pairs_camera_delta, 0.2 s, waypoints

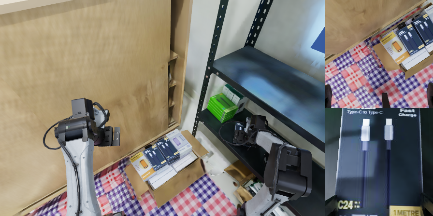R 447 173 940, 15 23 96, 96 20 -19, 83. L -224 120 668, 0 27 96, 100 -4 1, 98. Camera 1264, -2 -66 -75

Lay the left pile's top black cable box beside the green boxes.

R: position x=+7 y=-9 z=+2 rotation rx=+1.7 ry=+0.1 rz=-1.3 grip=-40 | L: position x=+0 y=+0 z=+0
